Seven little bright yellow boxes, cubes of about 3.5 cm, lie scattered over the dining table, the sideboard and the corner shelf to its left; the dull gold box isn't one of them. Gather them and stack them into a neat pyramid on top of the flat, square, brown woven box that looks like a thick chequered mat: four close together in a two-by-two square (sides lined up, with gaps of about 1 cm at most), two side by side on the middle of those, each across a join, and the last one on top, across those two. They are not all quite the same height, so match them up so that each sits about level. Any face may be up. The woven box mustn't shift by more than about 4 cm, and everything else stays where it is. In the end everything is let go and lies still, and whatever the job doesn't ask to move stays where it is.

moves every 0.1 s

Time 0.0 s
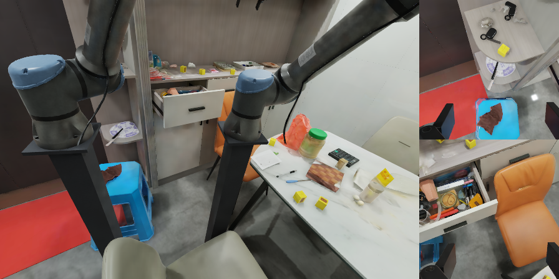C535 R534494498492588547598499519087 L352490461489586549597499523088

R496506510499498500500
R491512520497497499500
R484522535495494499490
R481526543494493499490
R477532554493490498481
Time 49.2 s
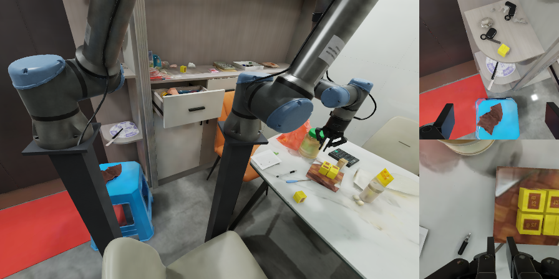C535 R641615419501600501580500441013 L352490461489586549597499523087

R463444537501485499507
R453457547501486499517
R450464549501486499510
R446475553502486499518
R446481554502486499510
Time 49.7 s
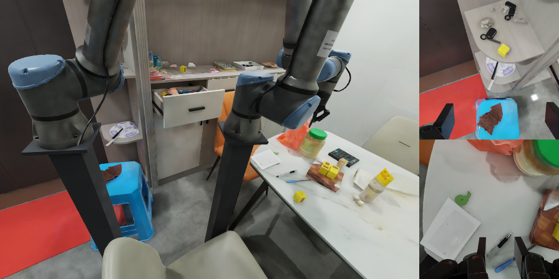C535 R620598441502600504592500460034 L352490461489586549597499523087

R444487555502486499518
R444488555501486499509
R444489554501486499518
R444489554501486500510
R444489554501486500512
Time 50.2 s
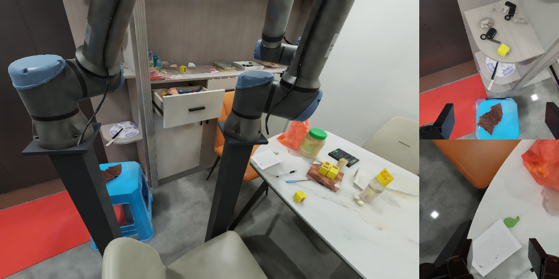C535 R594593466501600506598500482057 L352490461489586549597499523087

R444489555501486500500
R444489556502486500500
R444489555502486500500
R444489555501486500500
R444489555501486500500
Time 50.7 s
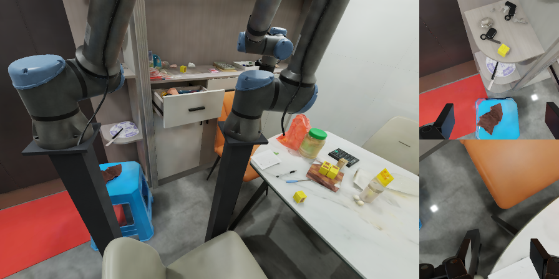C535 R569588491499600508600500504060 L352490461489586549597499523087

R444490555501486499500
R444490554502486500500
R444490555501486500500
R444489555501486500500
R443490555501485500500
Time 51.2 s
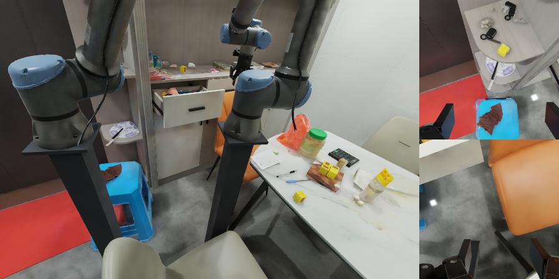C535 R544583516498600510596500526060 L352490461489586549597499523087

R444490554502486500500
R444490554502486501500
R443489554501486501500
R443490555501485501500
R443490555501485500500
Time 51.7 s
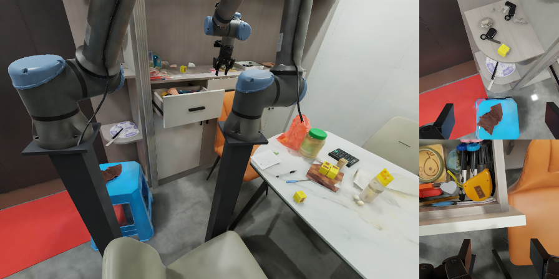C535 R518578542494599511588500547060 L352490461489586549597499523087

R444490554501486500500
R443490554501486500500
R444490554501486501500
R443490554501485501500
R444490554501486501500
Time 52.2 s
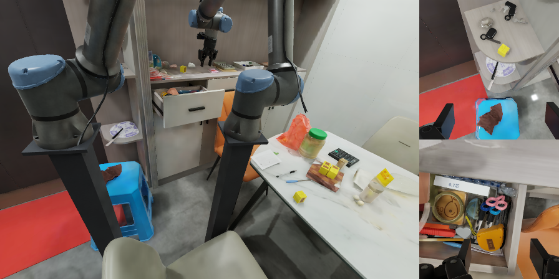C535 R493574567491599511575500566060 L352490461489586549597499523087

R443491554501486501500
R443491554501486501500
R443491554501485501500
R443493555501486501500
R443496555500486501500
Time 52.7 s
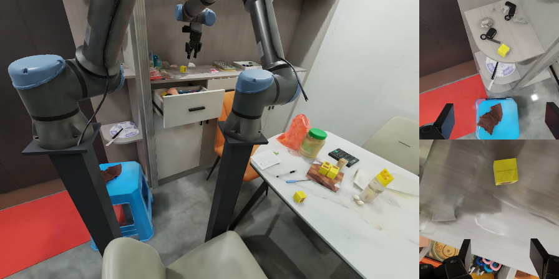C535 R468570592487599510559500581060 L352490461489586549597499523087

R448501549500489501500
R454505544500491500500
R469514529500496500500
R479520520
R492517506
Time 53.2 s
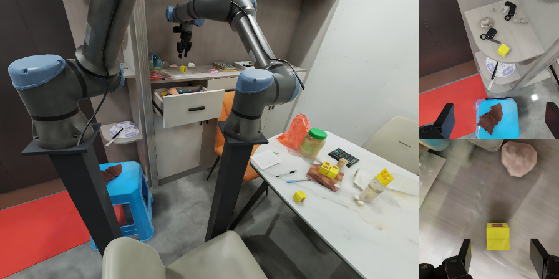C535 R452574608486599509551500586060 L352490461489586549597499523087

R495507503
hold
hold
hold
R503507499
R506515497
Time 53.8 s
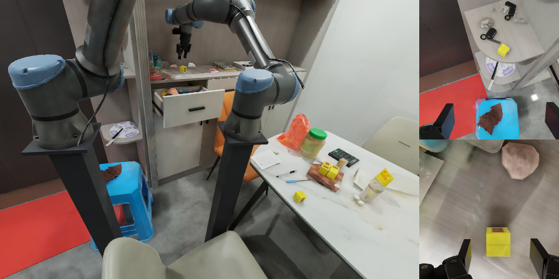C535 R452577607486599508551500586060 L352490461489586549597499523087

R508528496
R507533497
R504533499
R502531499
R501521500500500500486
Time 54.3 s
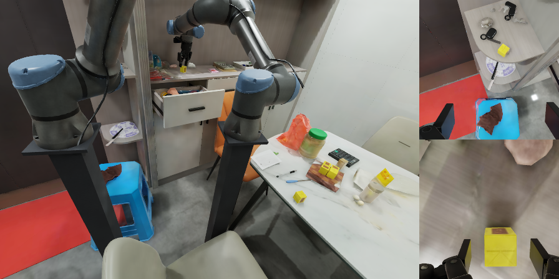C535 R454590607485599509551500586060 L352490461489586549597499523087

R501515500500500500486
R501507500500500500460
R501505500500500500460
R501503500500500500460
R501502500500500500471
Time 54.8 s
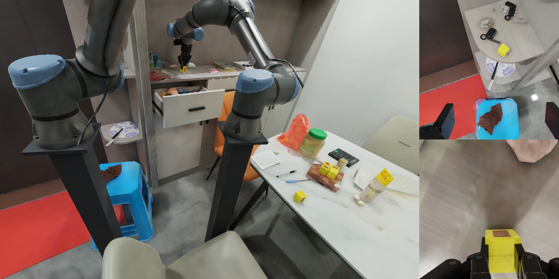C535 R454592607485598509551500586024 L352490461489586549597499523087

R501502500500500500476
R501502500500500500476
R501501500500500500476
R501502499
R501501499
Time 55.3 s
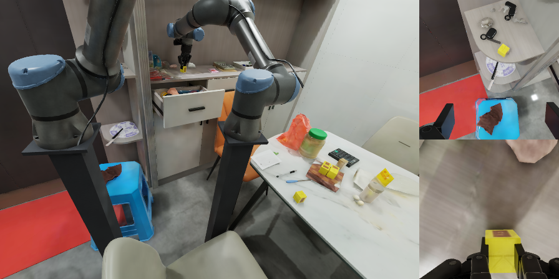C535 R454592607485598510551500586024 L352490461489586549597499523087

R501501499
R501501499
R501501499
R501491499
R501481499
R501482500
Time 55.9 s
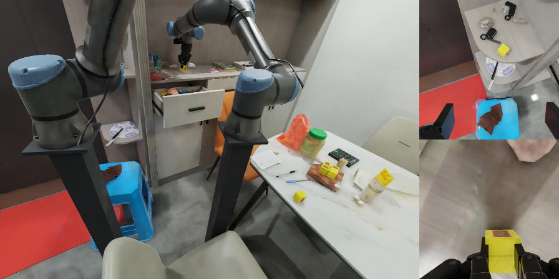C535 R454589606485599509551500586024 L352490461489586549597499523087

R500489501
R500497501
R500498501
R500498501
R500498501
R500498501
R500498501
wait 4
R500487500
R501475500
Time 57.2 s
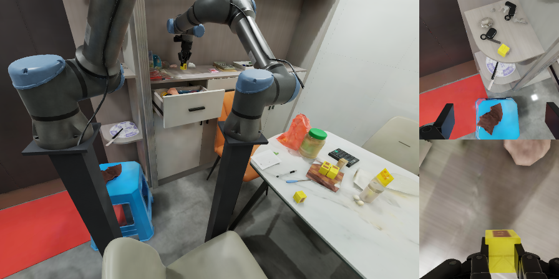C535 R454585606485598509551500586024 L352490461489586549597499523087

R512463491
R524461482500501500490
R543468467500506500490
R552476461500511500490
R561488455500514500490
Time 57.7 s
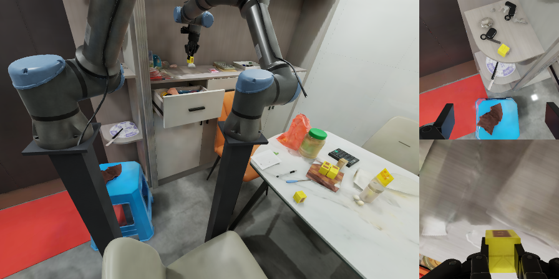C535 R469571595486598510558500582024 L352490461489586549597499523087

R561491456500514500490
R562497455500514500490
R561498455500514500490
R561501454500514500490
R561501454500513500490
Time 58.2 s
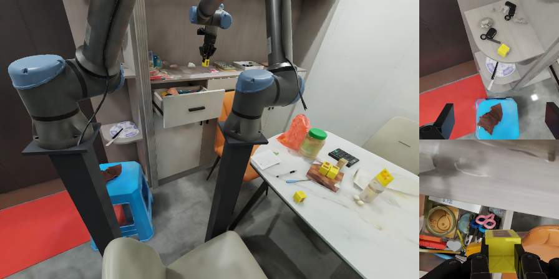C535 R497569574488598513574500567024 L352490461489586549597499523087

R561501454500513500490
R561500455500513500490
R561501455500514500490
R562501455500514500490
R562501454500514500490
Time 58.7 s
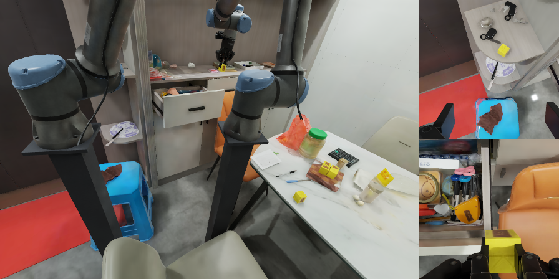C535 R525569553491598516587500550024 L352490461489586549597499523087

R562501454500514500490
R561501454500514500490
R561501455500514500490
R561500455500514500490
R562501455500514500490
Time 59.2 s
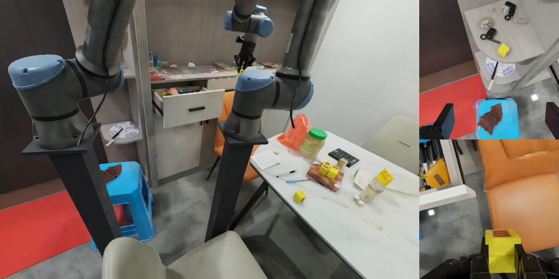C535 R553569532495598517595500530024 L352490461489586549597499523087

R561501454500513500490
R561502454500513500490
R560504452500513500490
R559506451500514500490
R557509449500514500490
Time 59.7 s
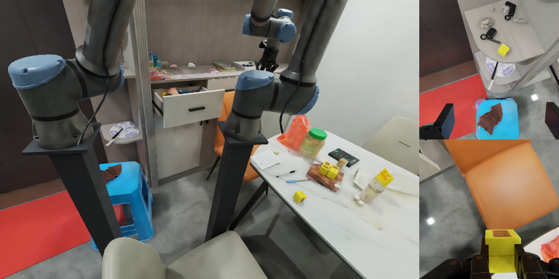C535 R580570511499598518600499509024 L352490461489586549597499523087

R555510449500514501490
R553514447500513501490
R552516447500513501490
R549519445499513500490
R548521444499514500490
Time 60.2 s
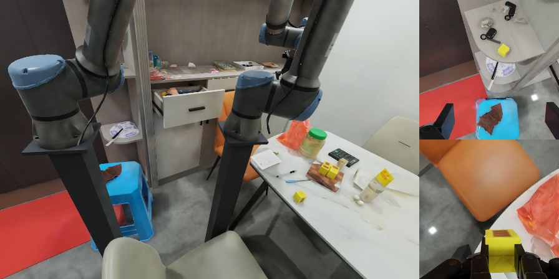C535 R604577486502598518599500488024 L352490461489586549597499523087

R544525442500514500490
R543527442500514500490
R540530442500513500490
R539531441499513501490
R538533440500513501490
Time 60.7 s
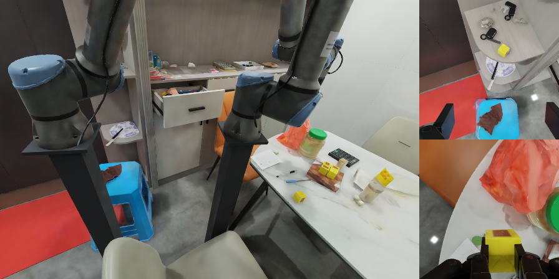C535 R623589460506598517594500467024 L352490461489586549597499523087

R538532441500514501490
R537533441500514500490
R537532441500514500490
R537533441500513500490
R537533442500513501490
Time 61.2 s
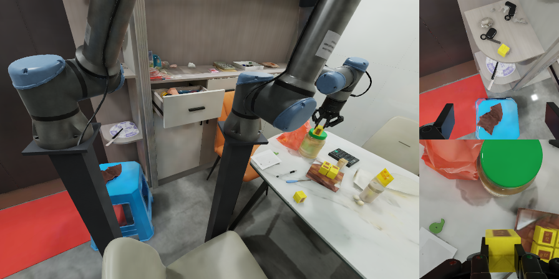C535 R640603433510598516585500447024 L352490461489586549597499523087

R536536443500513501490
R536537443500514501490
R531538450500511500490
R527537457500508500490
R516535473500503500490
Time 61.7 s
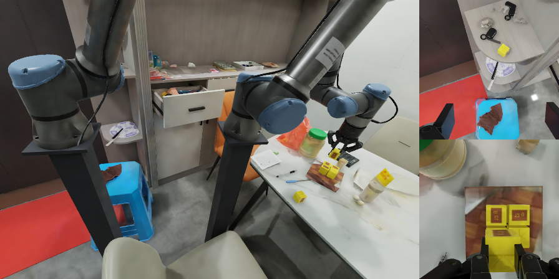C535 R655618410513598514575500434024 L352490461489586549597499523087

R510532483
R503519495
R501509498
hold
R499501500
R499501500
R499502500
R499501500
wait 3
R504503506
R510505512
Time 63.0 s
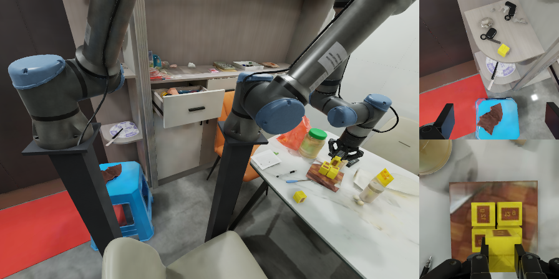C535 R657625409513598514575500433024 L352490461489586549597499523087

R514510517
R514512517
R510514512
R506513507
R502510501
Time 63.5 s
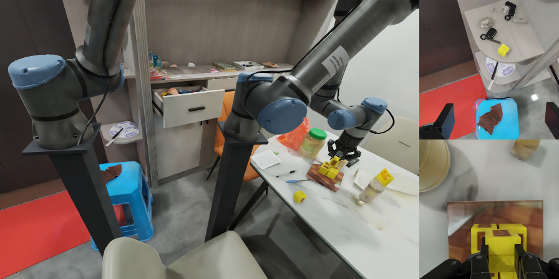C535 R662630414512598514575500434024 L352490461489586549597499523087

R501507500
R501503500500500500518
R501502500500500500518
R501501500500500500518
R500501500500500500511
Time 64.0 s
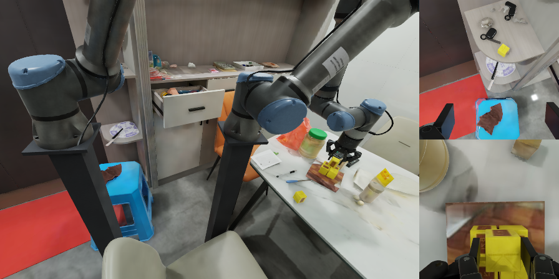C535 R662631414512598514575500434042 L352490461489586549597499523087

hold
hold
R499489499
R499478498
R489467490
R479466482500501500500
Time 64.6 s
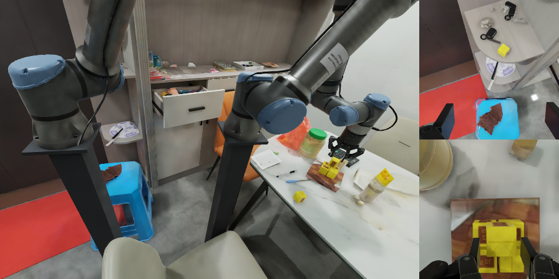C535 R660624412512598514575500433042 L352490461489586549597499523087

R463475469498508502513
R455485463496515503513
R449497457495520505517
R449501457496521505506
R449507457496521505505
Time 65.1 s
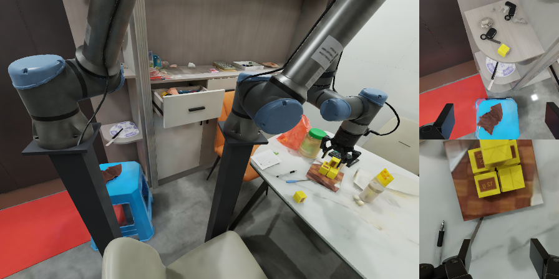C535 R638620395508599506556501417060 L352490461489586549597499523087

R449509458496520505500
R449512458497520505500
R450514458498520506500
R455519463498516504500
R461522468498510503500
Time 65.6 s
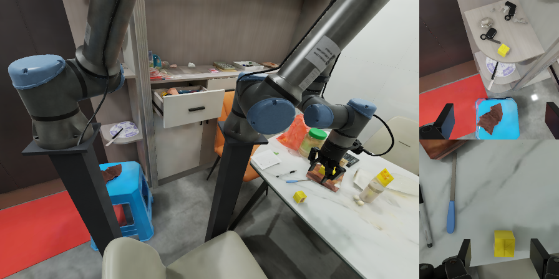C535 R616627377501600501530500405060 L352490461489586549597499523087

R475524480499505501500
R485524487
R495515496
R498506498
hold
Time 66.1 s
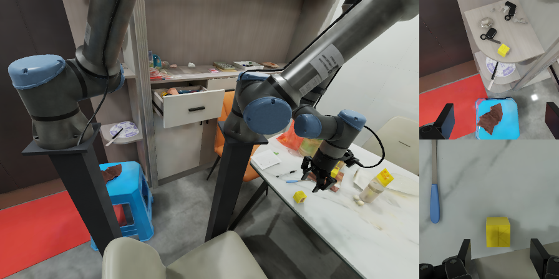C535 R611634373500600500527500404060 L352490461489586549597499523087

hold
R498507499
R495515498
R492529498
R493535498
R496534499
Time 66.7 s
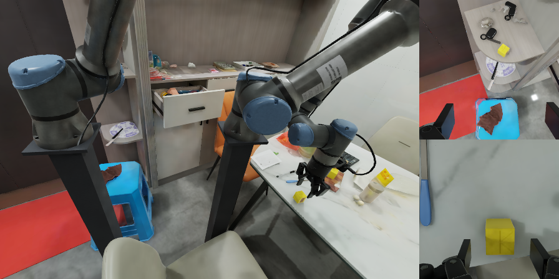C535 R609644372500600500527500404060 L352490461489586549597499523087

R499528499
R500518500500500500486
R500512500500500500486
R500505500500500500460
R500503500500500500460
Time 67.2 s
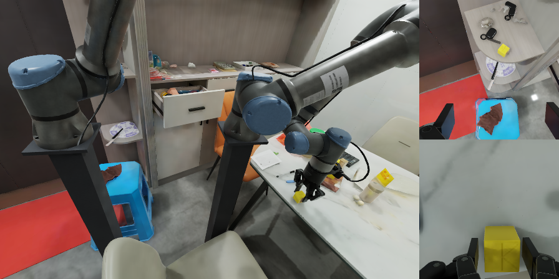C535 R608650372500600500527500404038 L352490461489586549597499523087

R500501500500500500460
R500501500500500500471
R500500500500500500473
R499500500500500500473
R499487500500500500473
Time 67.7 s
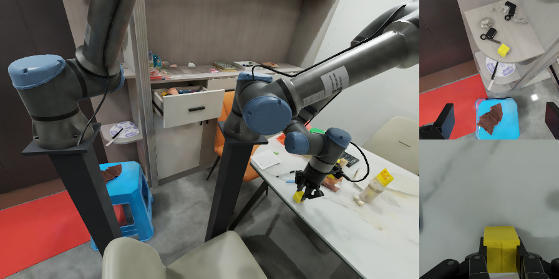C535 R608650372500600500527500404027 L352490461489586549597499523087

R499474500
R506455503500498500490
R512447507500496500490
R529443520500488500490
R540447529500481500490
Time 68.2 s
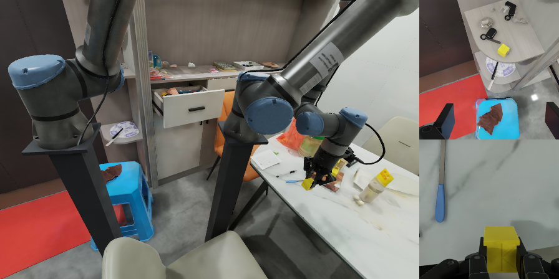C535 R614630376500600500536500407027 L352490461489586549597499523087

R554456539500476499490
R558464541500476499490
R562474544500476499490
R563478544500476500490
R557487541500480500490
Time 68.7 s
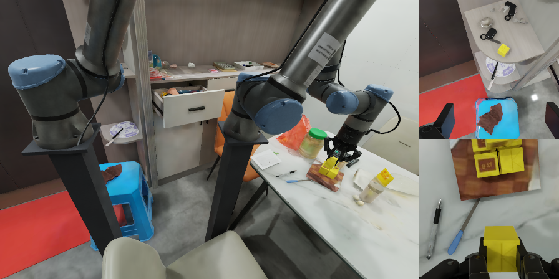C535 R641616395500600500568500426027 L352490461489586549597499523087

R552493538501485500490
R534508526500493500490
R523517516
R507516505
R504507502
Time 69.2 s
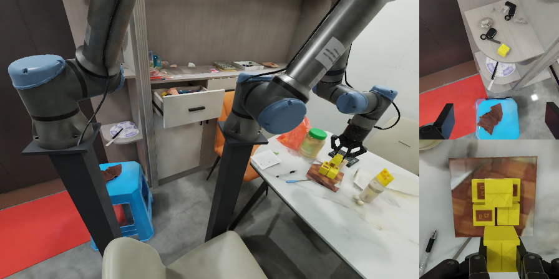C535 R653619404500600500574500433027 L352490461489586549597499523087

hold
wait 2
R502506501
R503511503
R505519505
R505522506
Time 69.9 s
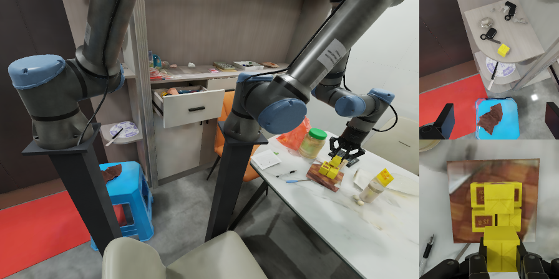C535 R655624405500600500574500433027 L352490461489586549597499523087

R505523505
R503521504
R502516502
R501512501
R500507500
